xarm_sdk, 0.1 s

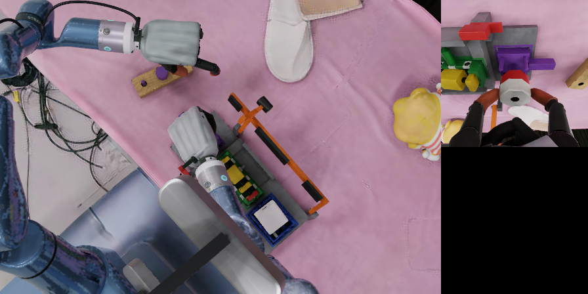R 342 179 94, 48 -2 -88, 5 100 0, 44, tips 29 99 121, 23 135 140, 4 69 73, -14 77 68, -33 79 67. L 409 262 210, 19 -45 -88, 57 -67 47, 53, tips -17 86 128, -3 132 151, 7 71 81, 25 77 72, 45 80 77. Camera 223 -9 1374, 10 11 -99, 74 -67 0
right.set_servo_cartesian([342.3, 179.5, 94.3, 179.8, 28.6, 176.9])
right.set_gripper_position(358)
right.move_thumb(28.6, 98.6, 120.8)
right.move_index(22.6, 134.6, 140.2)
right.move_middle(3.6, 69.1, 73.4)
right.move_ring(-13.6, 77.3, 67.6)
right.move_little(-32.5, 79.4, 67.3)
left.set_servo_cartesian([409.3, 262.2, 209.8, 152.0, 7.5, 36.4])
left.set_gripper_position(457)
left.move_thumb(-16.6, 85.9, 127.6)
left.move_index(-3.1, 132.1, 151.3)
left.move_middle(7.0, 71.3, 80.7)
left.move_ring(24.7, 76.8, 71.6)
left.move_little(45.0, 79.6, 77.0)

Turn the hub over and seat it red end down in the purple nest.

right.set_servo_cartesian([342.3, 178.4, 87.2, 179.9, 28.5, 176.8])
right.set_gripper_position(0)
right.move_thumb(28.7, 98.3, 121.1)
right.move_index(22.6, 134.5, 140.2)
right.move_ring(-13.6, 77.3, 67.5)
left.set_servo_cartesian([409.2, 262.2, 209.8, 152.0, 7.6, 36.4])
left.set_gripper_position(521)
left.move_index(-3.1, 132.0, 151.3)
left.move_little(45.1, 79.6, 77.2)
